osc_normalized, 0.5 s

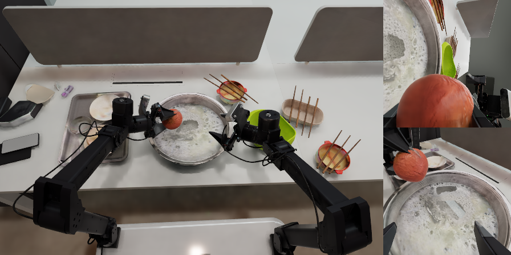R 353 -66 232, 46 83 -31, 87 -49 -2, 87. L 373 105 224, 45 -82 -35, 9 -34 93, 69. Camera -97 24 915, 54 1 -84, 4 -100 2

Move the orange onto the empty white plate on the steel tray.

[-0.003, -0.236, -0.072, -0.116, 0.139, -0.553, -1.00, 0.216, 0.394, -0.072, 0.460, -0.077, 0.130, -0.25]
